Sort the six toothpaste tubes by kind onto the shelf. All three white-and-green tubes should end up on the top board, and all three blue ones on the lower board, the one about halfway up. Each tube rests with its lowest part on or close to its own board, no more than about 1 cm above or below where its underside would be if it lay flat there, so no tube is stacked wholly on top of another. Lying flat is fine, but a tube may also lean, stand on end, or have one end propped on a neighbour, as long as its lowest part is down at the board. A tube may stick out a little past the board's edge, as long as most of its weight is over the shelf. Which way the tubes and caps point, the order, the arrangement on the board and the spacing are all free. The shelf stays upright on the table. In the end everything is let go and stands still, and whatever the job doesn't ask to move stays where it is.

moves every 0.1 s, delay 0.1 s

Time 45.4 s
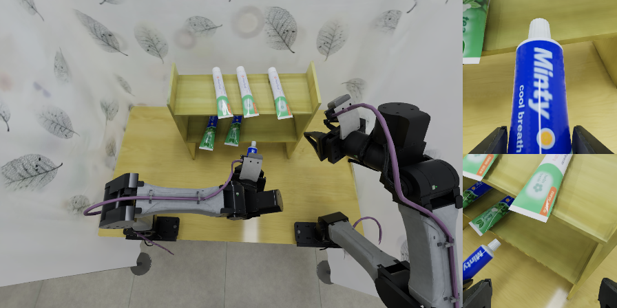C566 R552624323455556569584500555059 L514673316514550585598503482035

L534499558502503496490
L538504568501504497490
L536508568499505499490
L533508566497507500490
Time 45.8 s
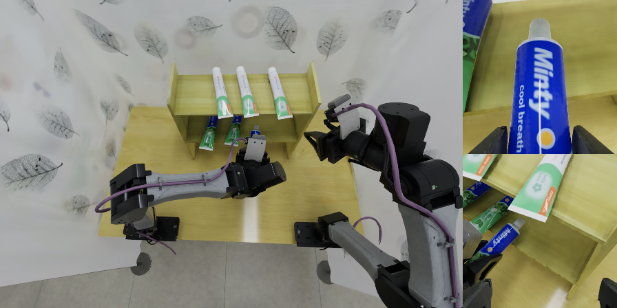C566 R552624323455556569584500554059 L518674337511548587599503485035

L528505559497507500490
L524504552497507499490
L520504540497505498490
L517504531498503497490
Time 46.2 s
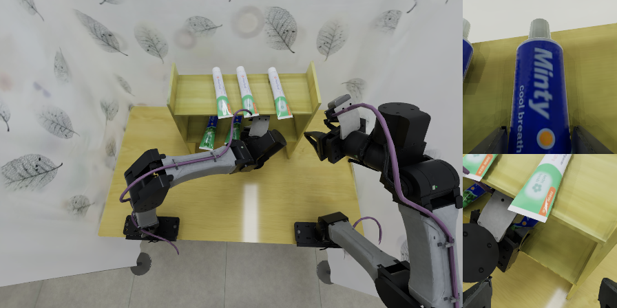C566 R552623323455556569584500554059 L521676356510551586599506485035

L516503518498503496490
L515502509499503496490
L515502505499503496490
L515501504499503496490
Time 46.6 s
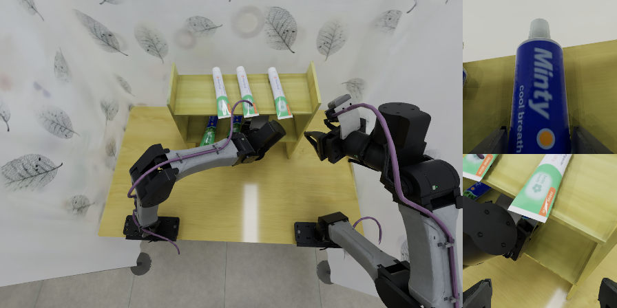C566 R552623323455556569584500554059 L521676359509551585599507485035

L515501504499503495490
L514501504499503495490
L512501503499502496490
L508501502499502497490
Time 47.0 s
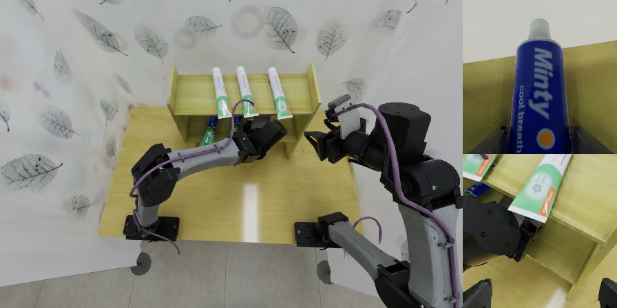C566 R552623323455556570584500554059 L524676360513552585598504483035

L504501502
hold
hold
hold
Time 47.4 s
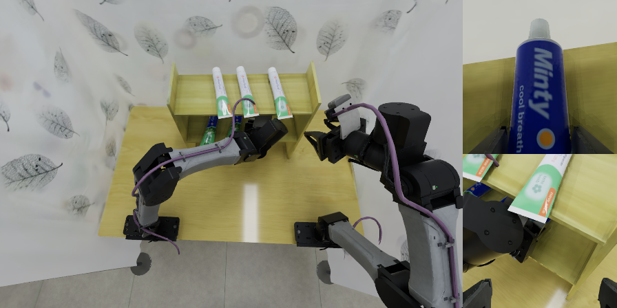C566 R552623323455556570584500554059 L525676360514552584598502482035

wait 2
L499500499501499501536
L499500499501499501536
L499501499500499501530
L498502499
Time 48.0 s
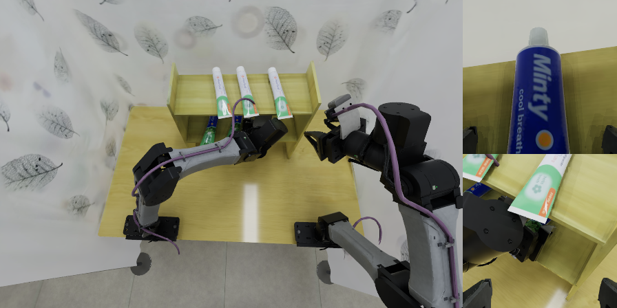C566 R552623323455556570584500554059 L525676361515551585598501482070

L498503498
L498503498
L497504498
L491500482501497500500
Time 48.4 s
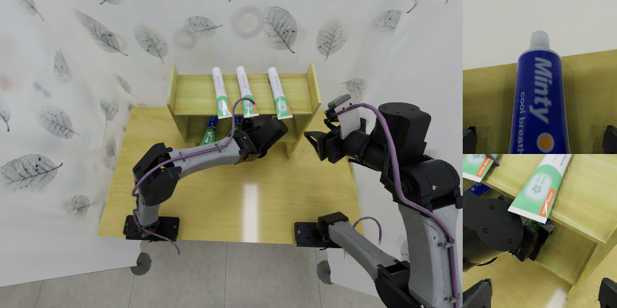C566 R552623323455556570584500554059 L525676361514551585599502483070

L486495465503494498500
L480495446504495498500
L480489434505496496500
L478486439502497496500
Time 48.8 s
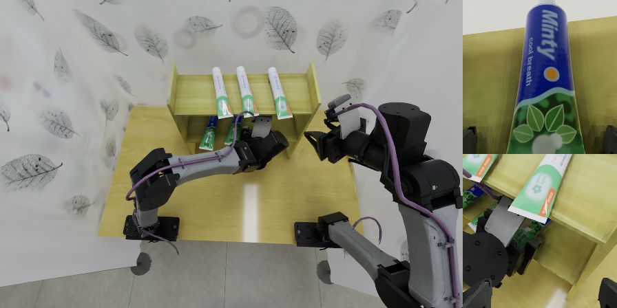C566 R552623323455556570584500554059 L522678346512549586599504484070

L476490449498497498500
L465496455496496500500
L453502457496495501500
L447503456498496502500
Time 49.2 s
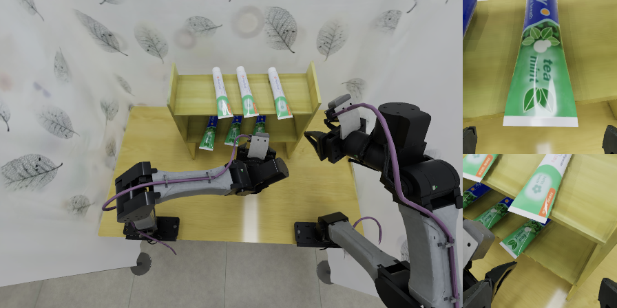C566 R552623323455556570584500554059 L515675329512551585599502485070

L448501454500497502500
L459499460500500501500
L468499467501502501500
L477499482
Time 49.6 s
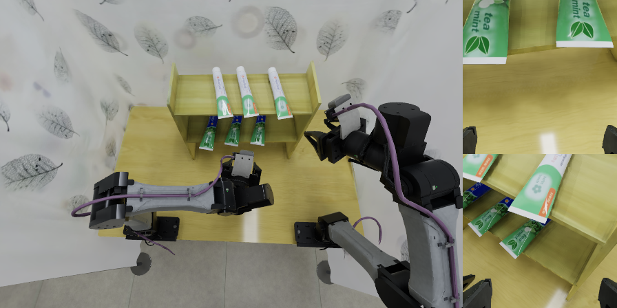C566 R552623323455556570584500554059 L506675316515551585598502482070

L483500492
L487500498
L489501499
L489501500
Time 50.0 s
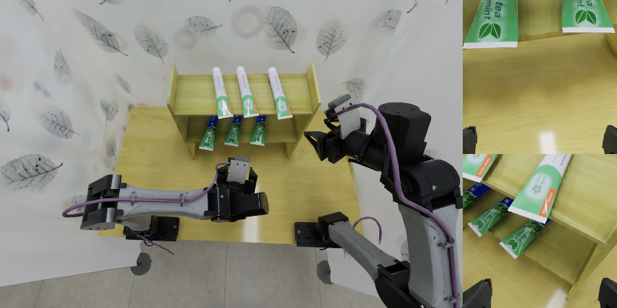C566 R552623323455556570584500554059 L505674314515551585598501482070

L490501500
L491500500
L495498500
L497499500
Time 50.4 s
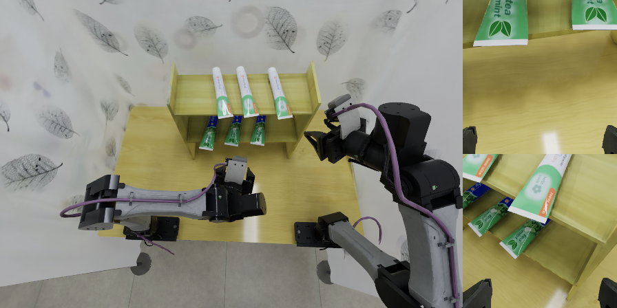C566 R552623323455556570584500554059 L502674314514551585598503483070

hold
hold
hold
hold
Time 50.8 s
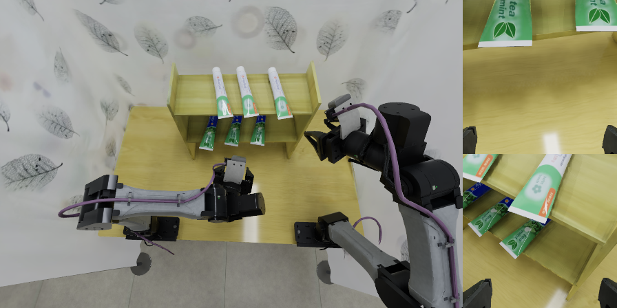C566 R552623323455556570584500554059 L502674314513551585598503483070

hold
hold
hold
hold
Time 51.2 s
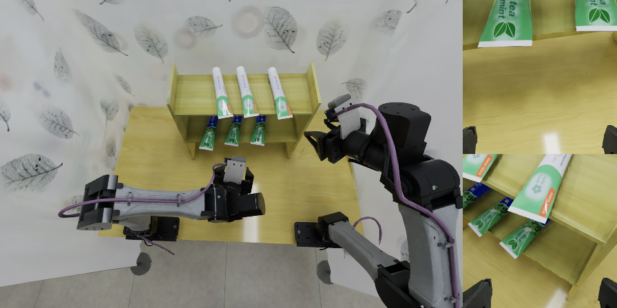C566 R552623323455556570584500554059 L502674314513551585598503483070

hold
hold
hold
hold
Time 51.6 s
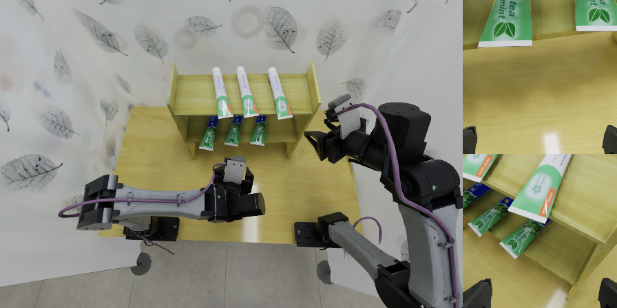C566 R552623323455556570584500554059 L502674314513551585598503483070

hold
hold
hold
hold
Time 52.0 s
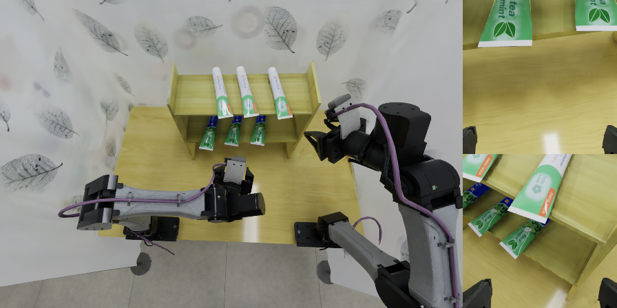C566 R552623323455556570584500554059 L502674314513551585598503483070

done
